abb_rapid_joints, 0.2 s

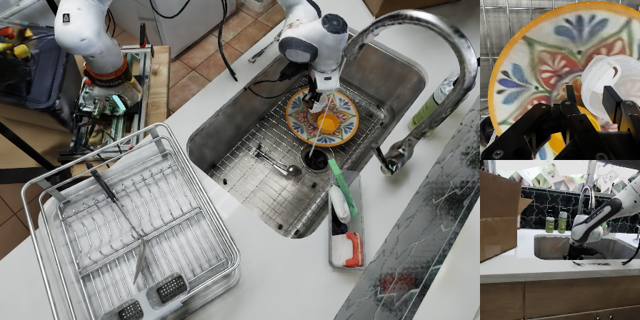R joints 1 41 -11 -98 16 142 25, 675 -100 102, 6 5 -100, 71 70 8, 35. Camera 367 -756 976, 3 46 -89, 100 -8 0
MoveAbsJ [0.5,41.2,-10.5,-98.5,16.5,141.9,24.9], vmax, fine, tool0;
g_MoveTo 35.2;

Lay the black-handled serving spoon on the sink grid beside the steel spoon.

MoveAbsJ [1.6,31.7,-12.0,-105.0,15.1,139.1,25.3], vmax, fine, tool0;
g_MoveTo 35.8;
